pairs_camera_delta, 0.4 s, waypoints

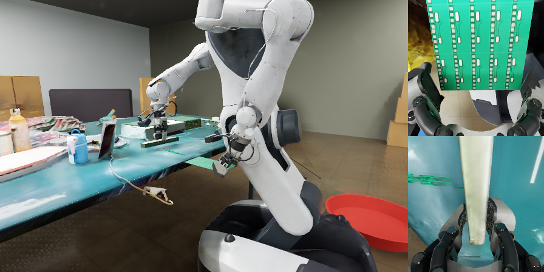R -213 18 1193, 8 99 6, -72 2 70, 28. L 85 136 928, -34 83 45, 61 -17 77, 112. Camera 316, 0 -98 -21

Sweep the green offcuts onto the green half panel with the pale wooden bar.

R: position x=+9 y=+14 z=+14 rotation rx=+0.1 ry=+8.0 rz=+1.8 grip=-11 | L: position x=+0 y=+0 z=-1 rotation rx=+0.2 ry=+0.5 rz=+0.2 grip=-24
